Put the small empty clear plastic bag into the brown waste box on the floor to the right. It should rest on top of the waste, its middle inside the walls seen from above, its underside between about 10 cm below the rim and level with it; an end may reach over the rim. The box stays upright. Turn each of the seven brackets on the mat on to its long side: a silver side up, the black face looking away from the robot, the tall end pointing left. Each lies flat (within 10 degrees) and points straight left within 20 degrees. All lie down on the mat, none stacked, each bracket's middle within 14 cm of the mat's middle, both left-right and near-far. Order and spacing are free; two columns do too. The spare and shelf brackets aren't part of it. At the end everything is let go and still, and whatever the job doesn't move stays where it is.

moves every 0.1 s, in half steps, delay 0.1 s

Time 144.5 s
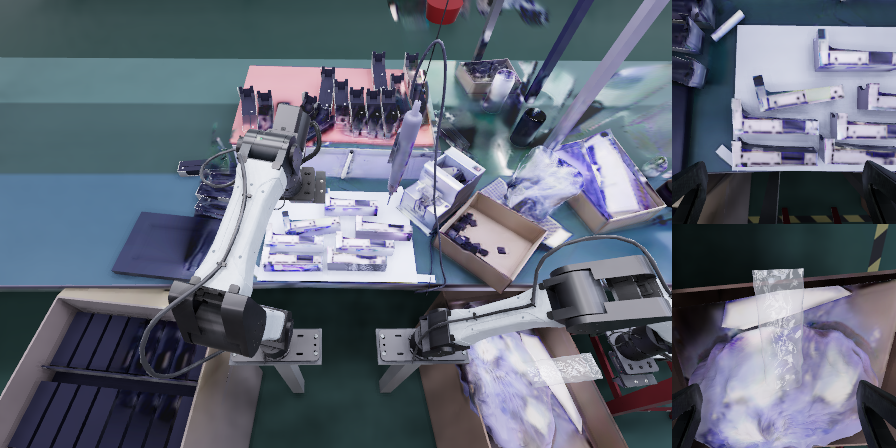C557 R661712294512599501508500400098 L479651365500592539600500500097

hold
hold
hold
hold
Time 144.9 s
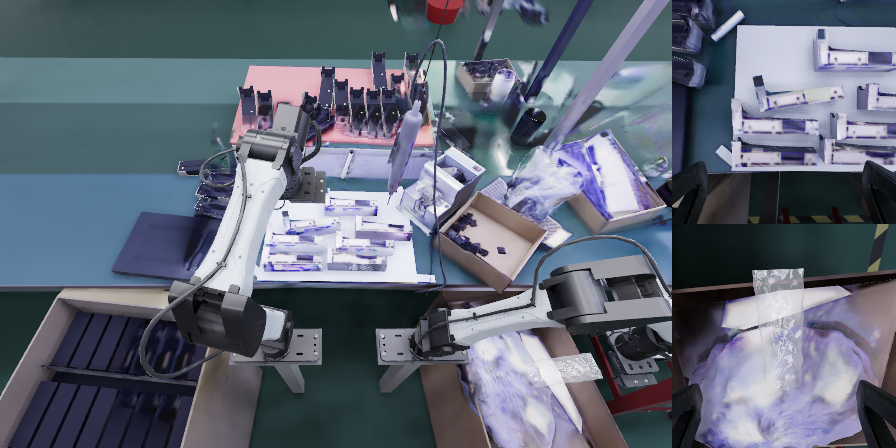C557 R661712294512599501508500400098 L479651366500592539600500500097

hold
hold
hold
hold
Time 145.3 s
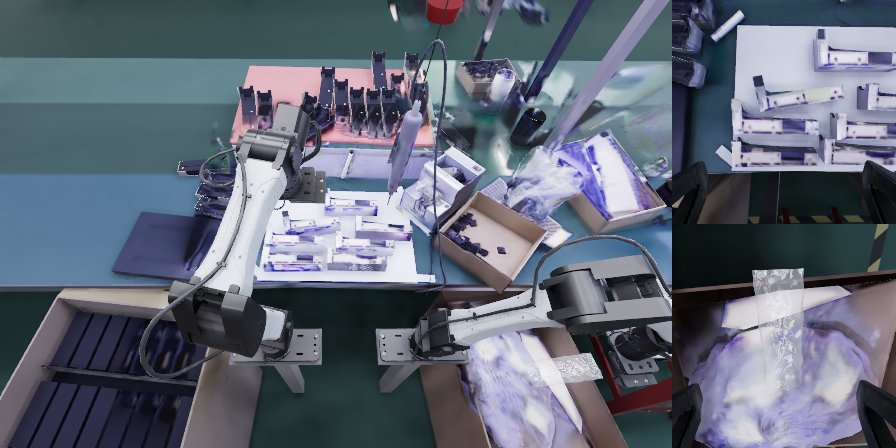C557 R661712294512599501508500400098 L479651366500592539600500500097

hold
hold
hold
hold
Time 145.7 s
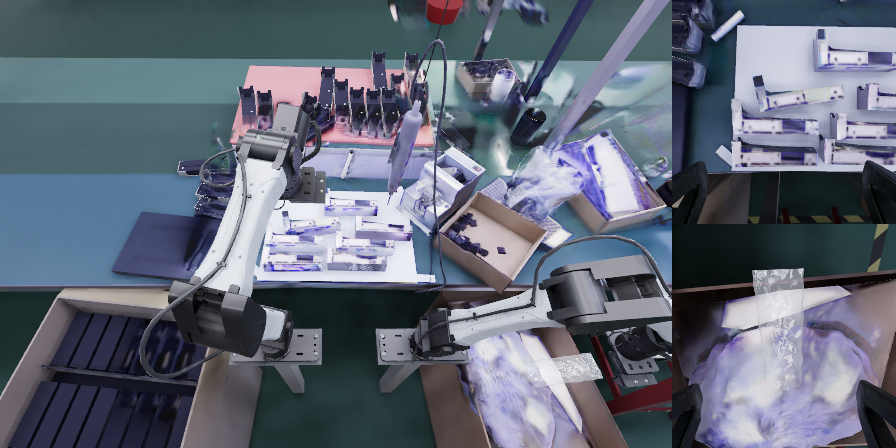C557 R661712294512599501508500400098 L479651366500592539600500500097

done
